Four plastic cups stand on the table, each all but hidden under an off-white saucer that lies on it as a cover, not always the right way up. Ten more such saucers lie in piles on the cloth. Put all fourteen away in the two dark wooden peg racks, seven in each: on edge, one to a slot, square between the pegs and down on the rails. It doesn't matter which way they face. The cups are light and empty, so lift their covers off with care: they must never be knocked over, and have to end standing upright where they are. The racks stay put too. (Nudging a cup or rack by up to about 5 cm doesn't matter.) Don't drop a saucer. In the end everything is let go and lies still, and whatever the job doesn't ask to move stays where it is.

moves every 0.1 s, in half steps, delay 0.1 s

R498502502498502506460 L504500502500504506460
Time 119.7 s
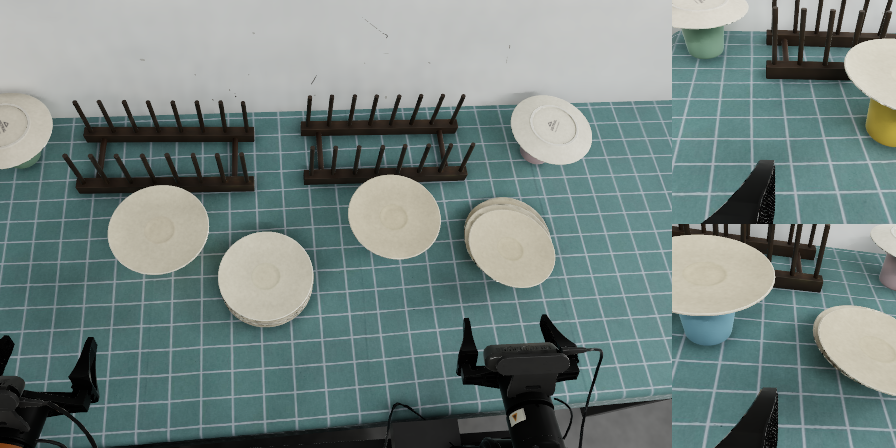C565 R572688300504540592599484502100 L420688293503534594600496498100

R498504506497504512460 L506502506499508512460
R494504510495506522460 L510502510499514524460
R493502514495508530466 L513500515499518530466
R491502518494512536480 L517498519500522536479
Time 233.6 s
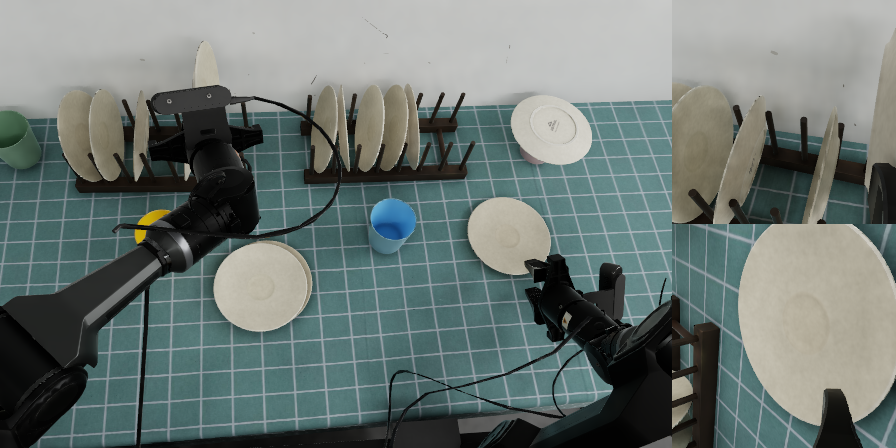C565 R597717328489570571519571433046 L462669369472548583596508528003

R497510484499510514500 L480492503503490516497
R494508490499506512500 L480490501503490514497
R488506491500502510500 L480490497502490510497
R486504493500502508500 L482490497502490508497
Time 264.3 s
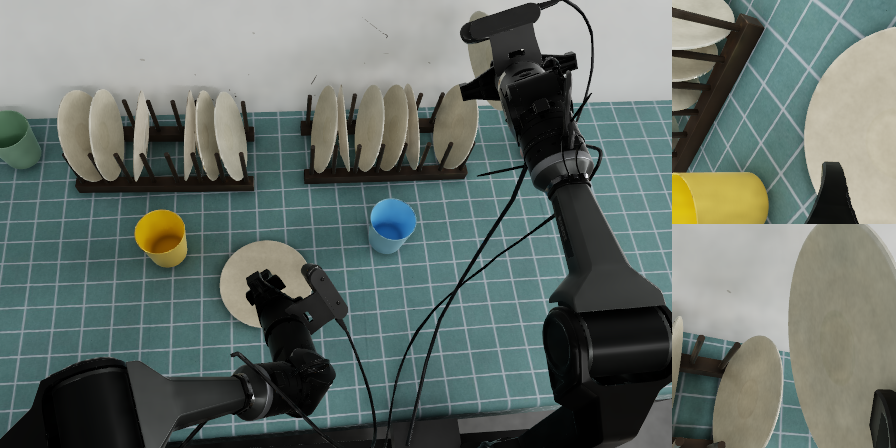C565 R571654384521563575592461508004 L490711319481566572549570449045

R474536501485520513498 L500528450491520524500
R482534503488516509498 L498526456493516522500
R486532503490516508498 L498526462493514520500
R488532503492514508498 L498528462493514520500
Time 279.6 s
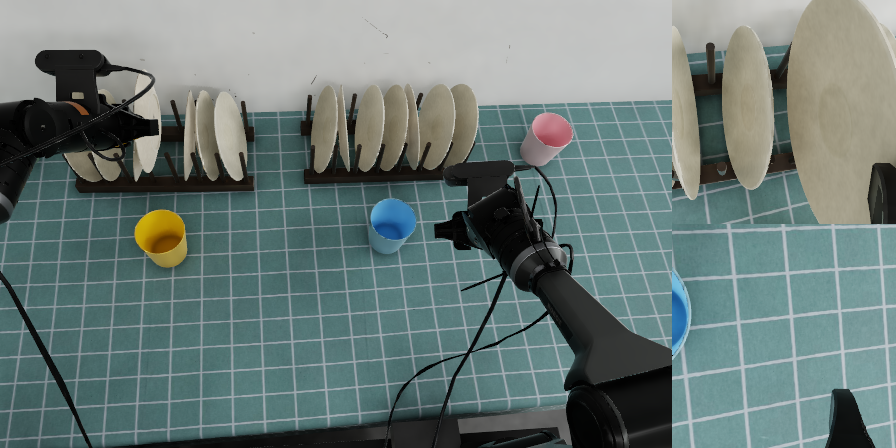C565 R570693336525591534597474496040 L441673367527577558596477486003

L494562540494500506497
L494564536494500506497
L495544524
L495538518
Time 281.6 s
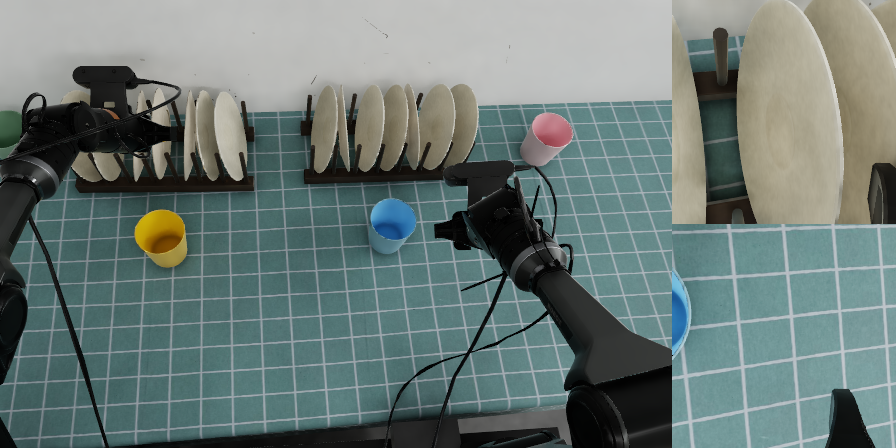C565 R570693336525591534597474496040 L441694377524581553597479488003

hold
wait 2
L500500500500500500515
L500500500500500500515
L500500500500500500510
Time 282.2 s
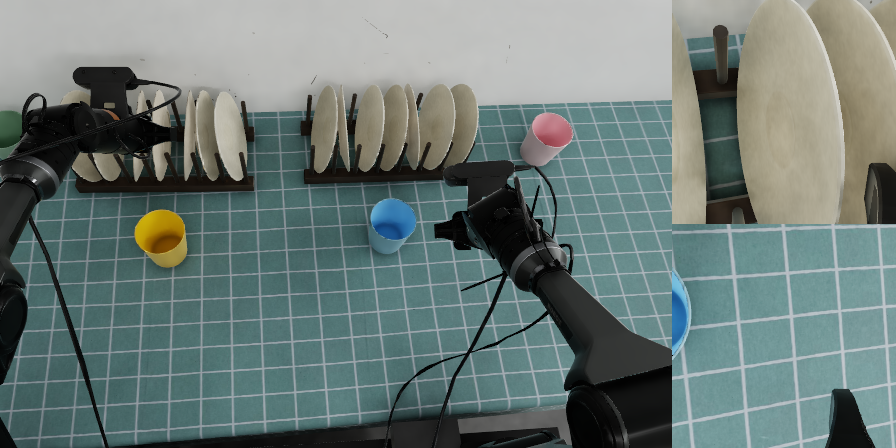C565 R570693336525591534597474496040 L441694377524581553597479488016

hold
L495484488
L489468477
L480464451496498500500
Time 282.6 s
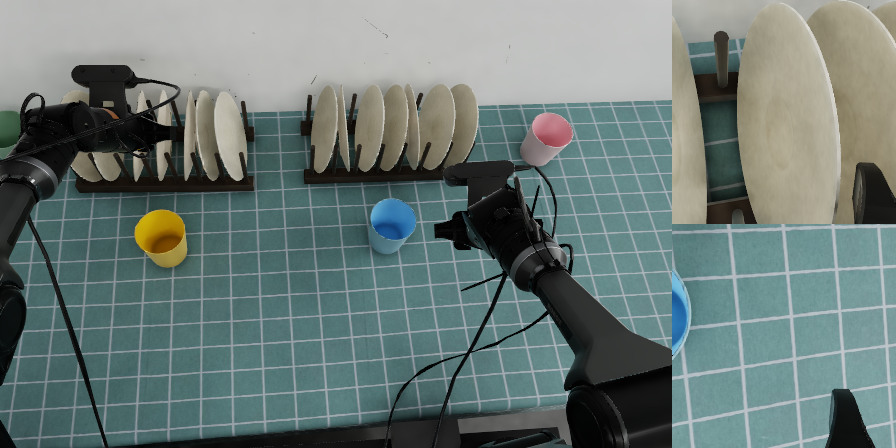C565 R570693336525591534597474496040 L440691376524580555597479487017

L471474429492496500500
L473488431490496500500
L471500427490496500522
L471506421488494499522
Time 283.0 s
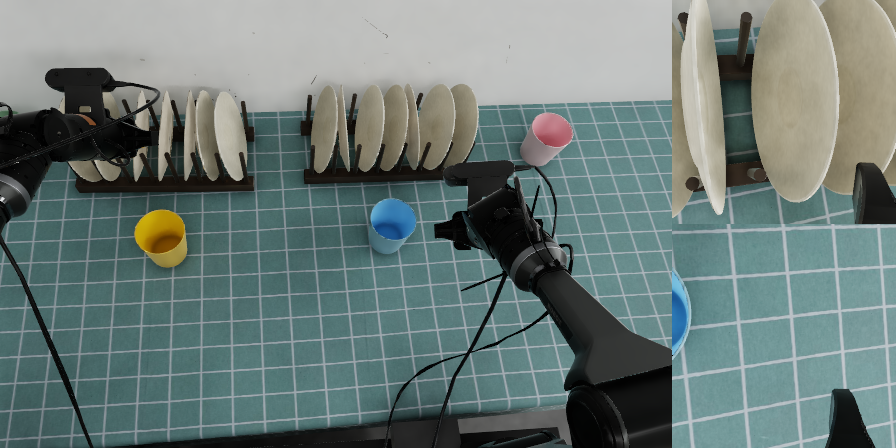C565 R570693336525591534597474496040 L435685367523581555597479490027

L468510410488492501511
L477510435490494502500
L477512435490494502500
L473514429490494500500
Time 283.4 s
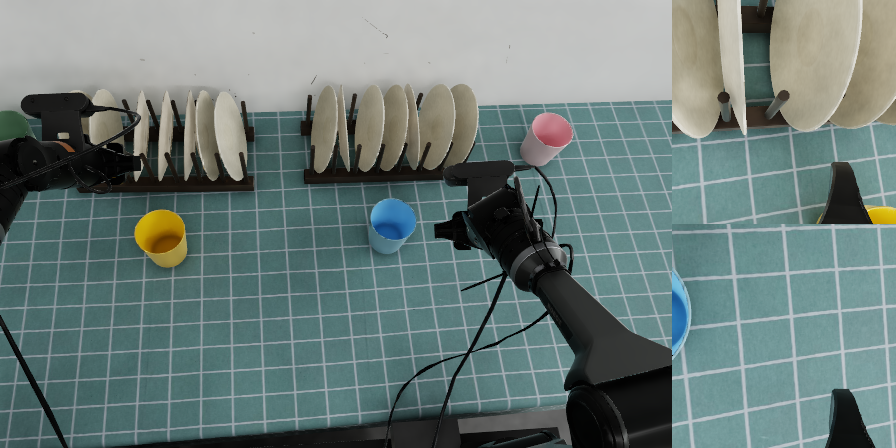C565 R570693336525591534597474496040 L432684356521582553598479494038

L468516414490492500500
L475516435492494500500
L479516435492494500500
L481516437492494502500
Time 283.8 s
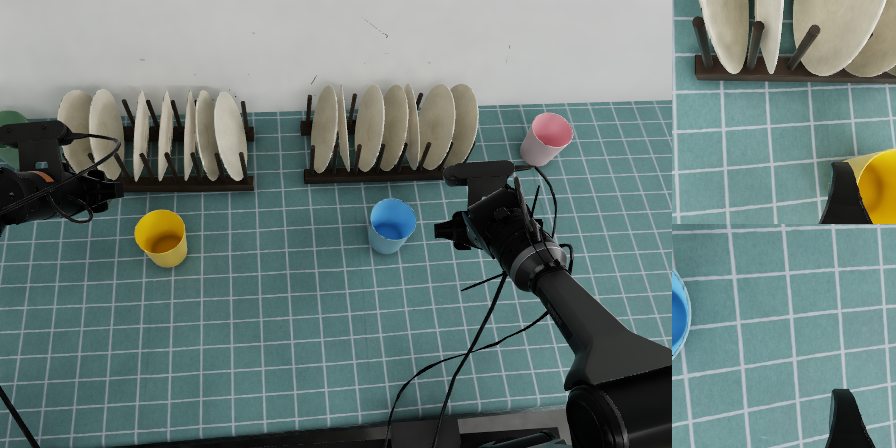C565 R570693336525591534597474496040 L427685345519584552598479499038

L479516435492494502500
L480514443494494500500
L484514457494496500500
L490514464494496500500
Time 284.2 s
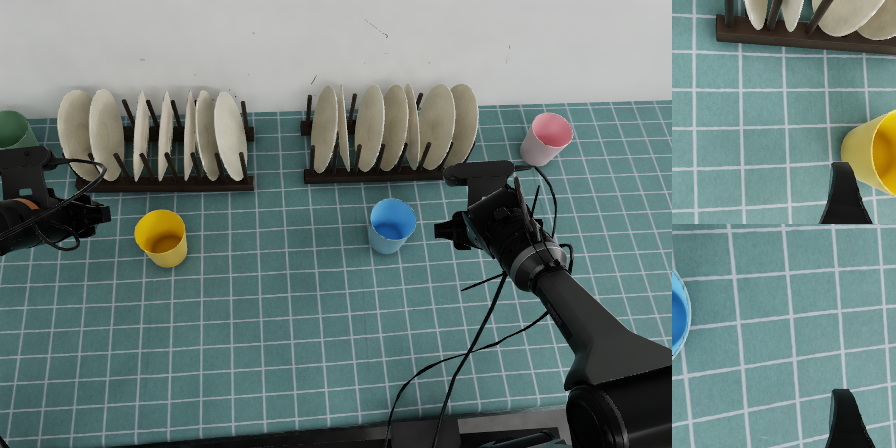C565 R570693336525591534597474496040 L424685335516584551598479503038

L493514468494498500500
L493514470494498500500
L493514472494498500500
L493514474494498500500
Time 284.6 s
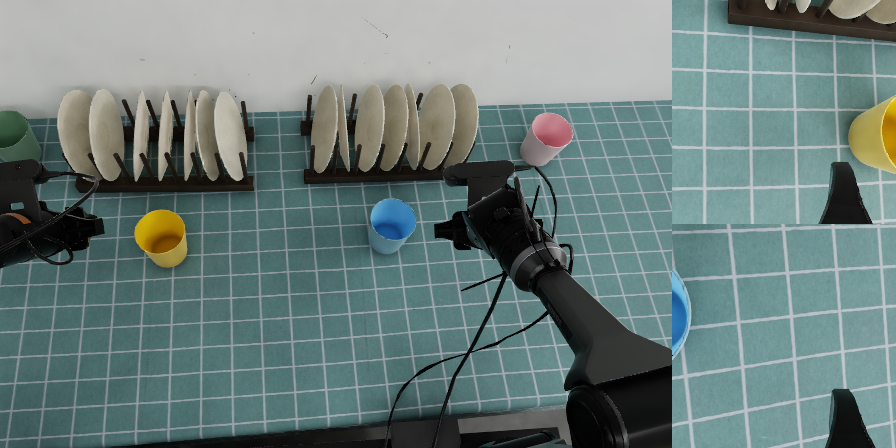C565 R570693336525591534597474496040 L422686332516584551598479505038

L495514474494498500500
L495512476494498500500
L495512478494500500500
L497512482494500500500
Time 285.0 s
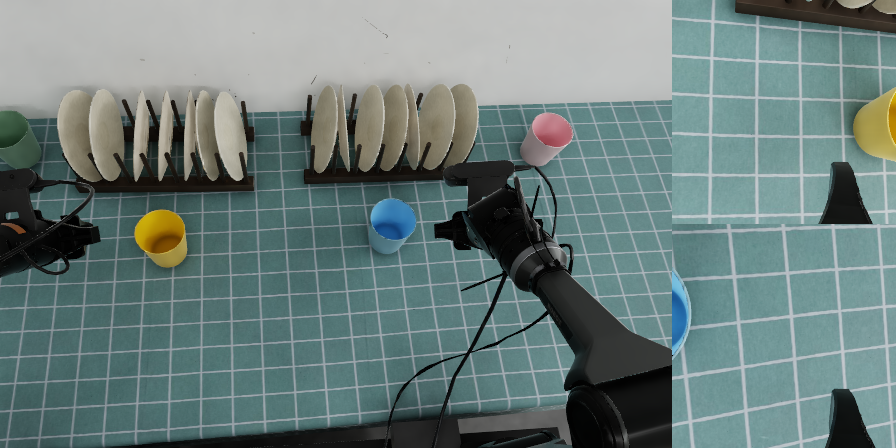C565 R570693336525591534597474496040 L421686329515584552598479506038

L499514486492500500500
L503512488492500500500
L503512488492500500500
L502512490494502500500
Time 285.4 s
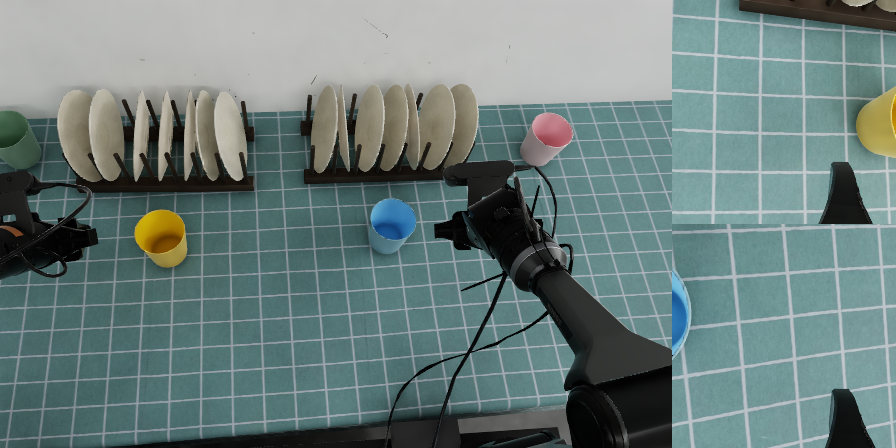C565 R570693336525591534597474496040 L421686329514584552598479506038

L500512490494502500500
L500512492
L502508494
L500506496
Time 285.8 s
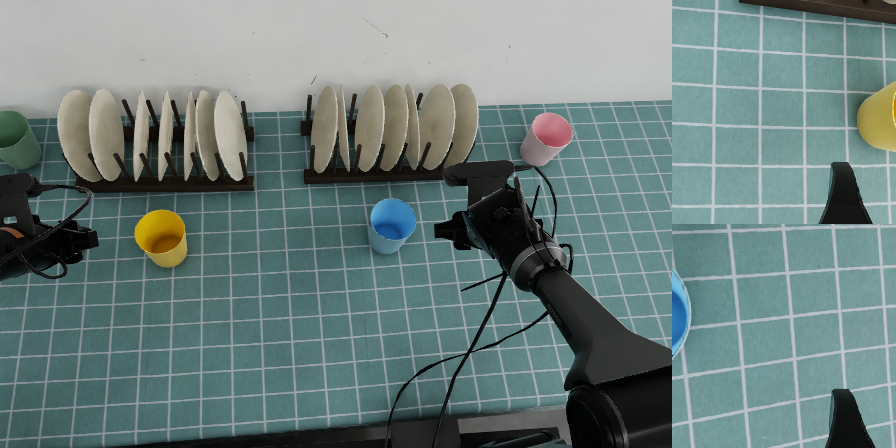C565 R570693336525591534597474496040 L421687328515585550598479506038

L500504498
L500504500
hold
hold
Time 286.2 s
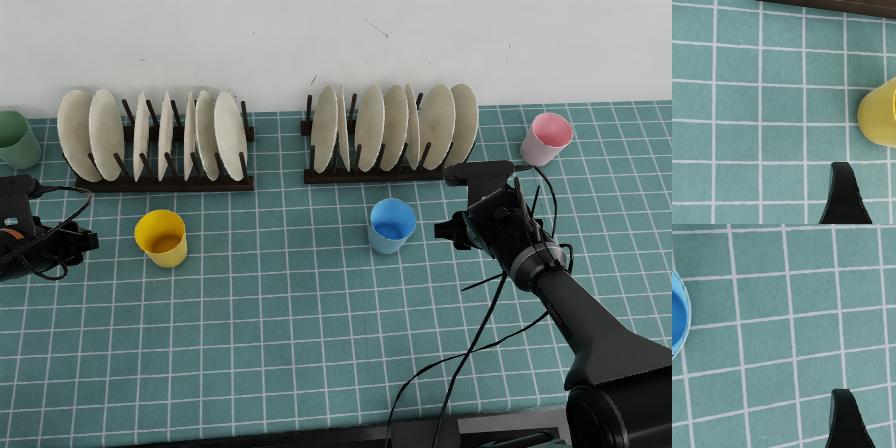C565 R570693336525591534597474496040 L421687327515586549598479506038

hold
hold
hold
hold
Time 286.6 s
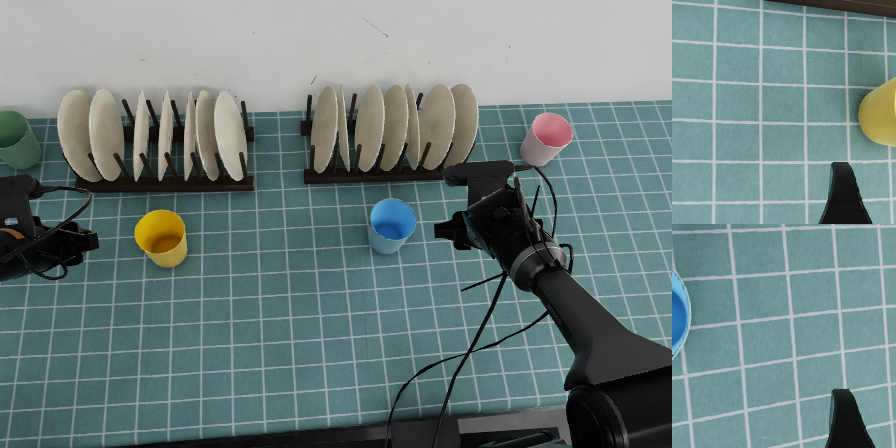C565 R570693336525591534597474496040 L421687327515586549598480506038

hold
hold
hold
hold
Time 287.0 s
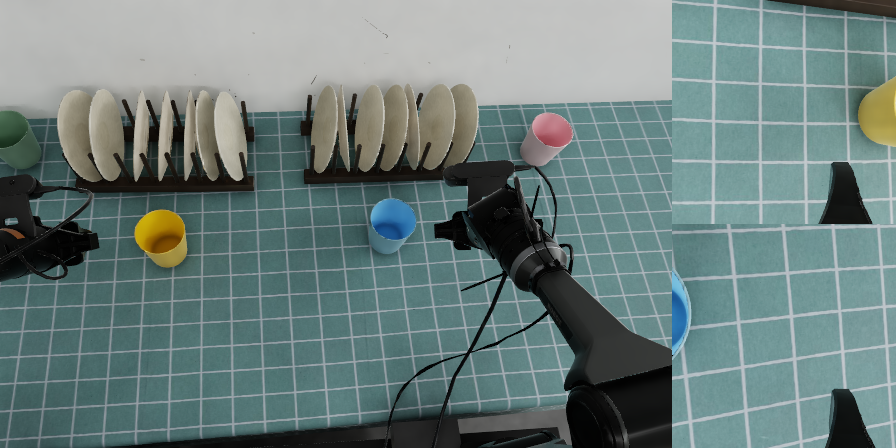C565 R570693336525591534597474496040 L421687327515586549598479506038

hold
hold
hold
hold
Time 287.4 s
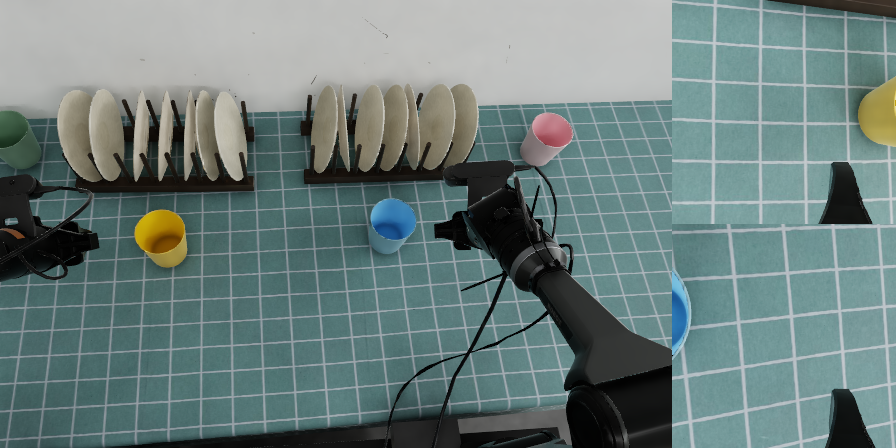C565 R570693336525591534597474496040 L421687327515586549598479506038

done
